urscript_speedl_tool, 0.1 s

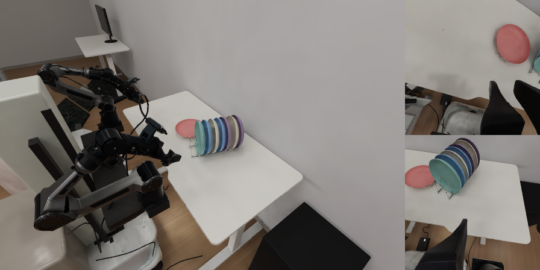R -122 484 498, 57 66 49, 69 -6 -72, 100. L -373 573 1015, 50 83 25, 78 -30 -55, 30. Camera 805, 0 64 77, 100 0 0

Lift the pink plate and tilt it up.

speedl(in_tool([0.000, 0.000, 0.000, 0.00, 0.00, 0.00]), a=5) # right
rq_move(0) # right
speedl(in_tool([-0.002, 0.050, 0.136, 0.05, -0.19, -0.48]), a=5) # left
rq_move(182) # left
